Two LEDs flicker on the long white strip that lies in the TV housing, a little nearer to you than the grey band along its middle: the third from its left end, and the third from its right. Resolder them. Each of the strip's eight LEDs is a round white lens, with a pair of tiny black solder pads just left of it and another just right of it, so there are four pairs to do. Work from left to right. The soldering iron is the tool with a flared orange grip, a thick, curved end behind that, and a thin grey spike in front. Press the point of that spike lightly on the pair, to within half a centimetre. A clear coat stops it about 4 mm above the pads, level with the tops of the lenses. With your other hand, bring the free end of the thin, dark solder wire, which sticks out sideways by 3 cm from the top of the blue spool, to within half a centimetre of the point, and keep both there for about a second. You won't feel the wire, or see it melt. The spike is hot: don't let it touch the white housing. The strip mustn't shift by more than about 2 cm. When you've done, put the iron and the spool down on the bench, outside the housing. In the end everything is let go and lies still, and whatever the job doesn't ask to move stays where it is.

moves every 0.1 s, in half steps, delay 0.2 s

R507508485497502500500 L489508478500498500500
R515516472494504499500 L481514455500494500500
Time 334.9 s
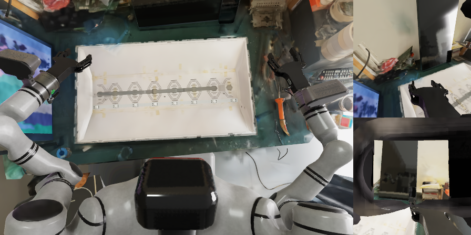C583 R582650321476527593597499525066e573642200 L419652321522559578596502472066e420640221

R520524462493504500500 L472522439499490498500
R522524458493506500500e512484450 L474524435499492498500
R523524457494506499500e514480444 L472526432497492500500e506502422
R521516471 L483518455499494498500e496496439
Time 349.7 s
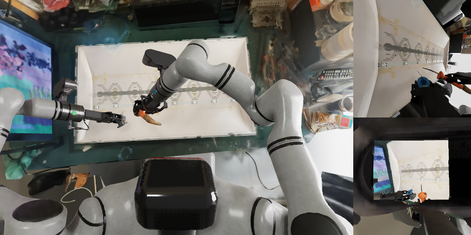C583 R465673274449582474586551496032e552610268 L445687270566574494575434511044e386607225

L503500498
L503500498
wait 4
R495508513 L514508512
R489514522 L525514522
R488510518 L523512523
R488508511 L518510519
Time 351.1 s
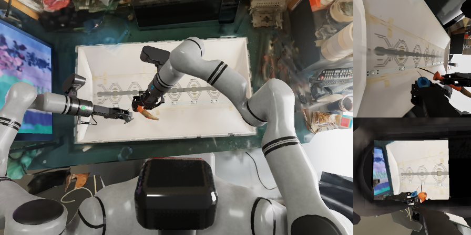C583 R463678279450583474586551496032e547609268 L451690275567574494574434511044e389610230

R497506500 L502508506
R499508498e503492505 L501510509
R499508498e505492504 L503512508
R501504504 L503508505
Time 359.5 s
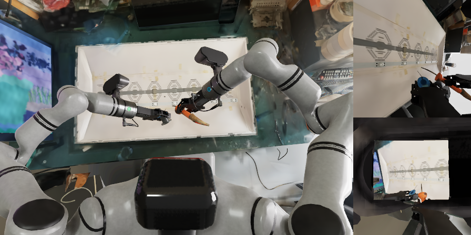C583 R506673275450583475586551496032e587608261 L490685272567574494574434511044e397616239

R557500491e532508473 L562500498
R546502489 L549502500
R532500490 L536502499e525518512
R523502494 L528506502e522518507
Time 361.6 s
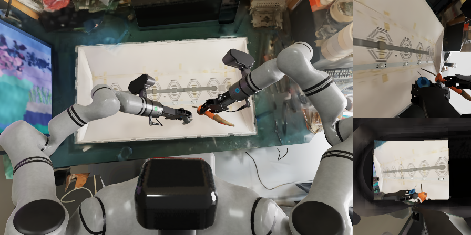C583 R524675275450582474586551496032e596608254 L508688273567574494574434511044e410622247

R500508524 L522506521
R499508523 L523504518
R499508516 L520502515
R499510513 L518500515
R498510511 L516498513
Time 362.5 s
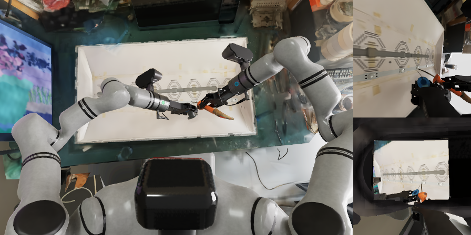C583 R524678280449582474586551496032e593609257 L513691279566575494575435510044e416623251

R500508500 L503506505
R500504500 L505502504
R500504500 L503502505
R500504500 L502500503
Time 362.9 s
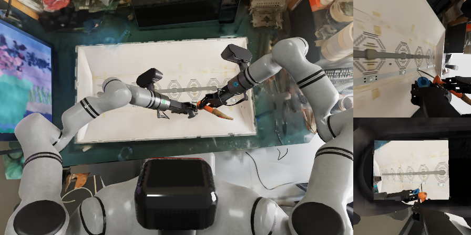C583 R524679281449582474586552496032e592609257 L514693280566575494575435510044e417624251

R500504500
R500504500
R500504500
R500504500
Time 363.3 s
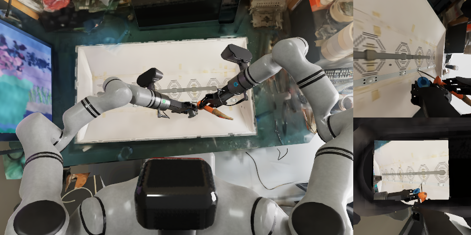C583 R524679280449582474586552496032e593609257 L514693280566574494575434511044e417624252

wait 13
R503496500 L501492494
R506488501 L499482488
R517486500 L510484493
R526488502 L516492499
R523492501 L519496499
R516498501 L513502498
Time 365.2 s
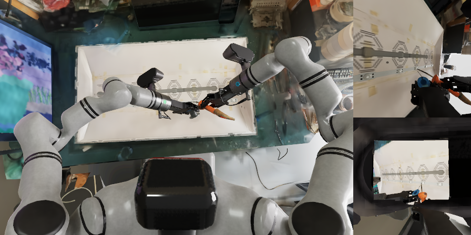C583 R527678280450582474586551496032e594608257 L516689279567574494574434511044e417623252

R510502500 L510506498
R507506500 L506508501
R503508500 L502510503
R502510499 L502512506
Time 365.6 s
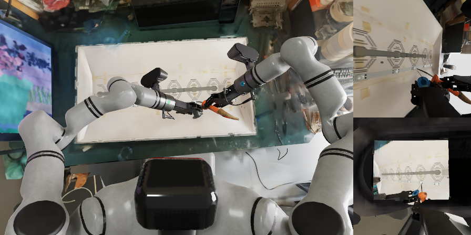C583 R529678281449582474586551496032e595608256 L519690279567574494574434511044e419623253

R499510498 L505512507
R500506500 L505508504
L503506500
L501506502
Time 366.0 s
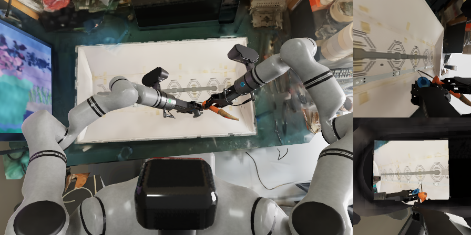C583 R529679281449582474586551496032e595608256 L519692280567574494575434511044e420624253

L501504502
hold
hold
hold
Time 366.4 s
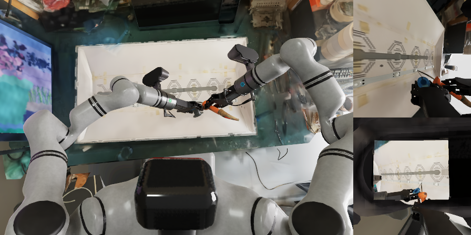C583 R529679280449582474586552496032e595608256 L519692280567574494574434511044e420624253

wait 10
R508484501 L484480501
R516468501 L468460500
R534446500504500499490 L435446502
R548436498508502497490 L411444502502498503490
R555456498513504494490 L405468501506496508490
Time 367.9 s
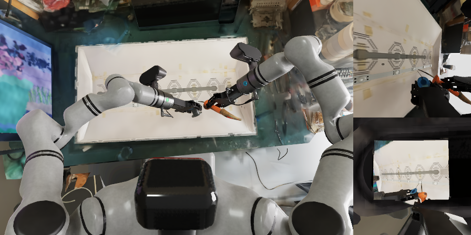C583 R532674280449582474586552497032e598606254 L514685280567574493574433510044e415621252

R555480495517502493490 L413492498509496509490
R555490495517504493490 L416502495509496509490e451492454
R536494499509504496490 L447502501505496507490e471498469
R533496499511504495490 L449502497503496505490
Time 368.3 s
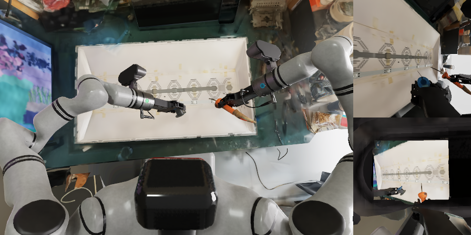C583 R542668279452586484587549501032e606601248 L497681279564577499577436509044e403616247

R540494498515502494490 L436498496506496505490
R552494498517504493490 L417502497507494507490
R535496497511504495490 L447502498503498505490
R533498499511502495490 L449500497503496505490
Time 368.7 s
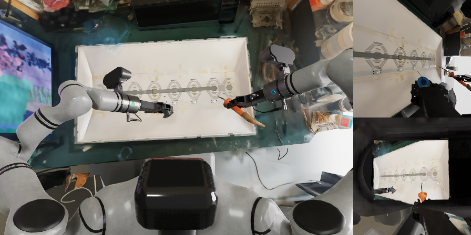C583 R549667279455589493589545503032e611599240 L486681279561579503579439508044e396614240

R538496502515502494490 L439496496506496505490
R549498500519504492490 L421502495507496510490
R533500499511504495490 L449502497505496507490
R533502501511504495490 L449500497505496504490e484494460
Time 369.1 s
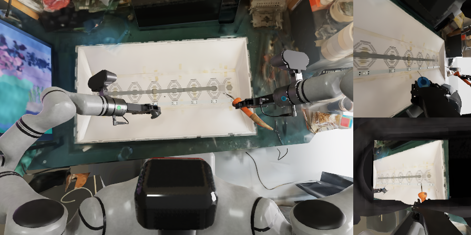C583 R556666279458591503591542507032e615597232 L474681278558581507581442507044e391611232

R536500506515502494490 L436496496506496505490e482490449
R545502505517502493490 L420502490506494508490
R529502504509502496490 L451502493503498505490
R528504505511504495490 L449502494503496505490
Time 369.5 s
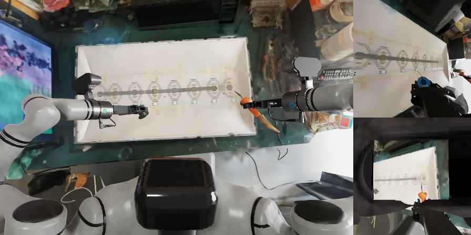C583 R563666280461591512592538509032e618596223 L463681277555583512583444506044e387608224

R534504510515504494490 L438496495506496505490
R543508509517504493490e500514451 L421500492506494508490
R527506508511502495490e498514470 L451500493503496505490
R522508507510502498490 L451500490505496507490
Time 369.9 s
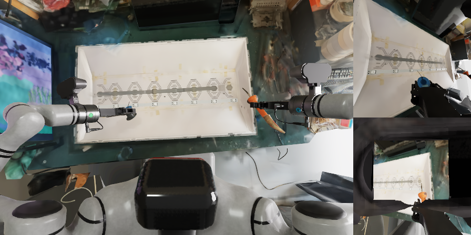C583 R570667282466591522594533511032e619597216 L451680276551584517585447506044e384605215

R528508512515502494490 L438498488509496509490
R538510512517504493490 L422500484510494510490
R523506508510502498490 L452500487505496507490
R526506509510504498490 L455500481506494508490e506492449
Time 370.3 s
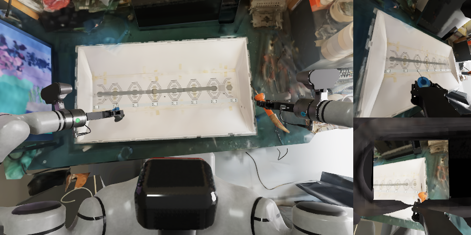C583 R575669284469590531595528513032e618599209 L440680275546586523587452505044e383601206

R531506513515504494490 L444498473512494511490e512488426
R538510512517504493490 L429504462512492514490
R523506508510502498490 L456502472506494508490
R523508508510504498490 L458502471507494510490
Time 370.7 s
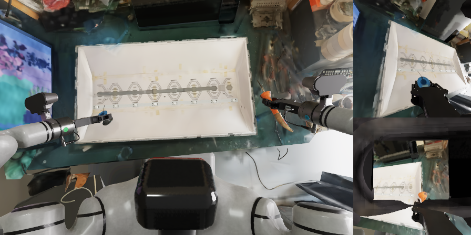C583 R581670286473587540596523514032e617601202 L429680270540586531590457505044e384598194

R530510511517504496490 L449498465515494514490
R536514509518504495490 L435502453516490516490
R523508506510504498490 L461502466509492509490
R523508506510504498490 L461500466509490509490
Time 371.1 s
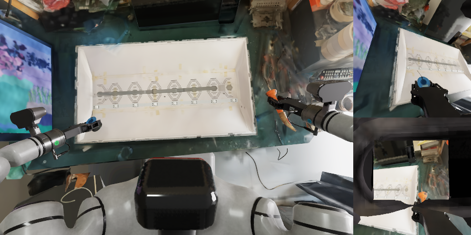C583 R587673288476584549597519514032e614604195 L419680264531586540594465504044e389594180

R530512508515502494490 L450496464515492514490
R538518505517504493490 L438502450515488514490
R522512504510504498490 L464500469509492506490e550504453
R521514502510504498490 L462500470509490506490e553508458
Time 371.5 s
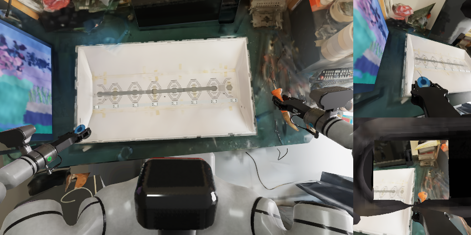C583 R593675289480579558598514515032e610607189 L410680257521584549596473505044e399591167

R528516502515502494490 L453496465514492512490
R535524497517506496490 L438500450515486514490
R520516501510506500490 L462500470510490508490
R520518501510504500490 L463502472510488508490
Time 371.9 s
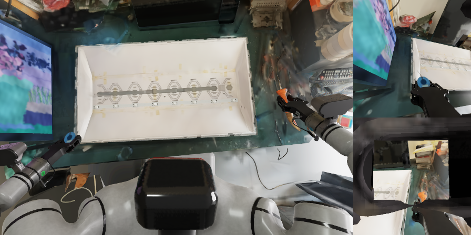C583 R598678290484574565599508515032e606611183 L401679250512581557598481507044e411592158

R527520503517502496490 L450500467516492513490
R535530497517506496490e455536478 L438504453516488513490
R525540497516506499490 L451522466518486512490
R520550498514506500490 L460544474519486513490
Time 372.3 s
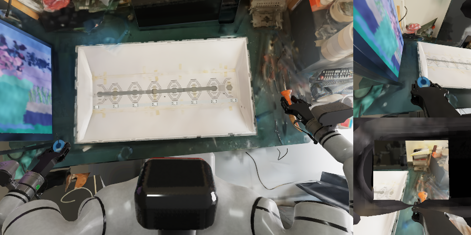C583 R604683289488568572599503514032e599616180 L390680243502576565599488511044e423598154

R516550499513506501490 L470548482518488512490
R507546500508504501490 L478550493516490508490
R500540503507504503490 L488552501515494507490
R497536502 L493548505511494505490
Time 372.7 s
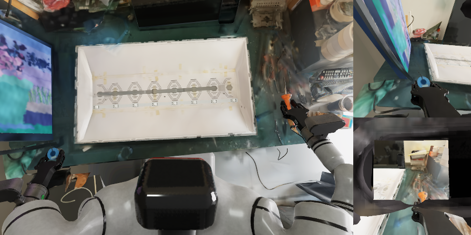C583 R608693288491563577599500512032e591624179 L383690238489568573598497517044e434610156

R497530502 L495538506510494503490
R496518505 L496524505507498503490
R496514505 L498520504
R498512504 L499516506
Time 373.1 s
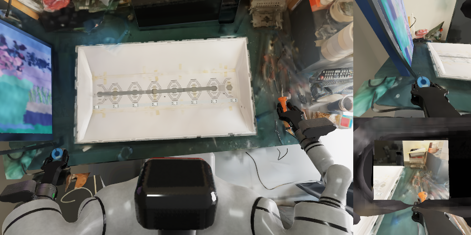C583 R608700288491562578599500511032e587628181 L382699238485563576598499520044e437618160

R497510502503500500490 L500516503503498500490
R498508504 L501512502
R497508502 L501512502
R498506504 L500510503
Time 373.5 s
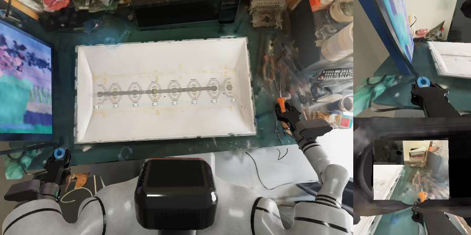C583 R608703287492561579599500511032e586630182 L382702239484562577598500521044e437621163

R498506504 L500510503
R498506504 L500508503
R498500504 Le490496497
R498498504 Le492492496
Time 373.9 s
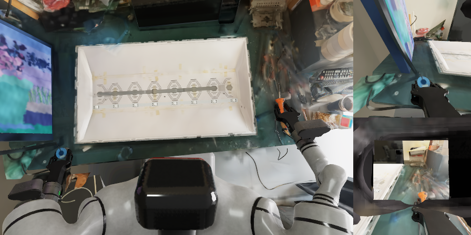C583 R608705287492561579599500511032e585631183 L382705239484562577598499521044e437622164

R498496504 L498500497
R498496504 L498500497
R498498504
R500498503
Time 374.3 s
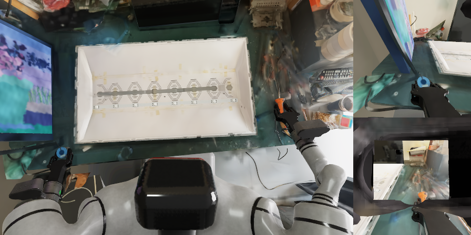C583 R608705287492561579599500511032e585631184 L382705239484562577598499521044e436622163

R500498503
hold
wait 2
R500500500502500499524 L500500500501500502522
R500500500502500499524 L500500500501500502522
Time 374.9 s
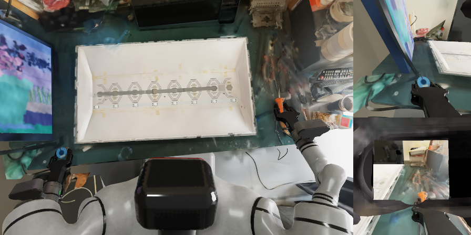C583 R608705288491560579599500511032e585631184 L381705239484562577598499521044e436622163

R499500498501500502521 L500498500500500500520
R502500499500500500505 L500500500500500500506
hold
hold
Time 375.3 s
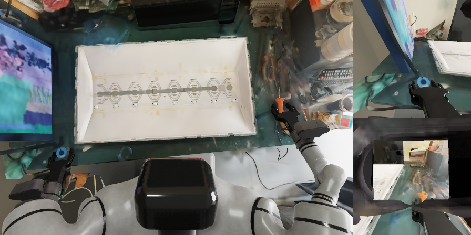C583 R608705288491560580599500511054e585631184 L381705239484562577598500521064e436622163

hold
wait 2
R500484483 L503482483
R503466466 L507464468
R509442443 L508438445
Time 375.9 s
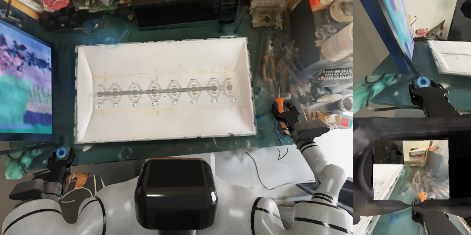C583 R607703287491559580599500511054e585630181 L382704238484562577598500520064e437620162

R511426429 L512422433
R512434438 L508430438
R510450449 L507446451
R503472473 L504470475
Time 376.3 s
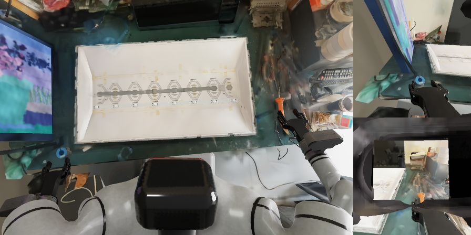C583 R609690276491560580599499511054e584624172 L384690227484561577598500521064e442613157

R505492489 L500490490
hold
hold
hold
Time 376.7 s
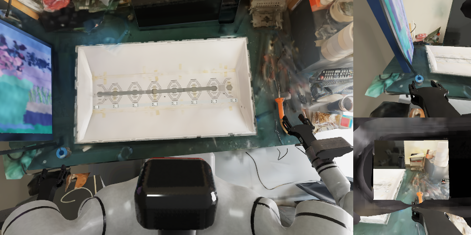C583 R609687273491560580599499511054e583620168 L384687224483562577598500521064e443610155

hold
hold
hold
hold
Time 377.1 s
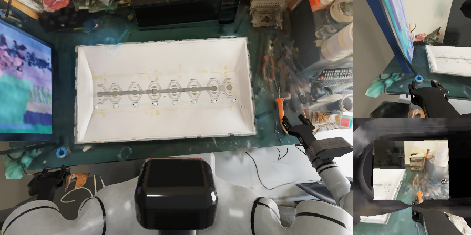C583 R609687273491560580599499511054e583620168 L384687224484562577598500521064e443609155

hold
hold
hold
hold
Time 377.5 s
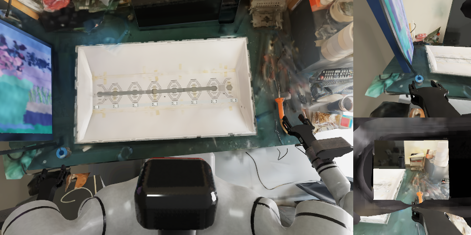C583 R609687273491560580599500511054e583620168 L384687224484562577598500521064e443609155

hold
hold
hold
hold
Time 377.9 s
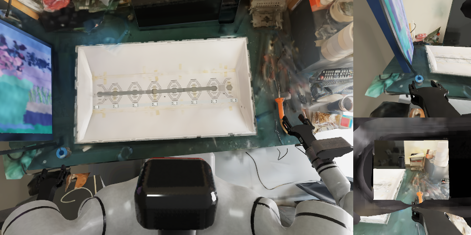C583 R609687273491560580599500511054e583620168 L384687224484562577598500521064e443609155

done
